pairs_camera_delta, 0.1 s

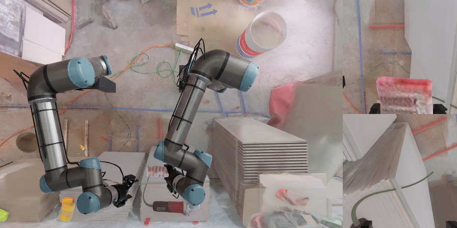R -186 363 1000, 36 15 92, 37 -93 1, 80. L -24 291 1023, -36 -1 93, 1 100 1, 61. Camera 1183, 2 0 -100

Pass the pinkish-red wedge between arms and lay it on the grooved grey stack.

R: position x=+86 y=-54 z=+1 rotation rx=+0.4 ry=+0.4 rz=-17.3 grip=+1 | L: grip=-40
